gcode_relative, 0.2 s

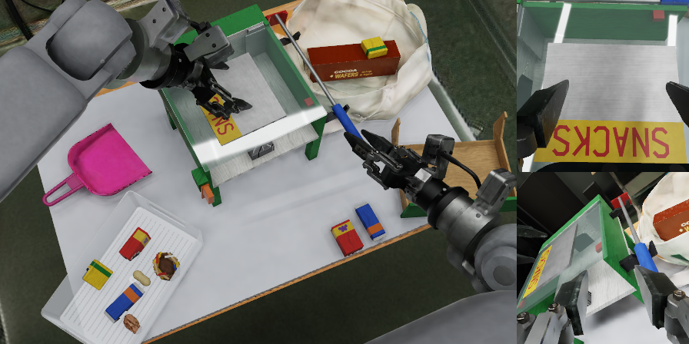R 411 -244 194, 92 27 -28, 8 -83 -55, 43. L 554 -93 217, 6 -62 -78, -99 -10 1, 82. Camera 107 48 979, 36 -14 -92, -37 -93 0

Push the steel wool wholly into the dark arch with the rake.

T1 G91 G1 X3.5 Y-12.9 Z1.2 A3.2 B-0.5 C-0.5 S42.1
T2 G91 G1 X2.4 Y-17.2 Z-0.3 A0.2 B-0.1 C0.0 S83.7
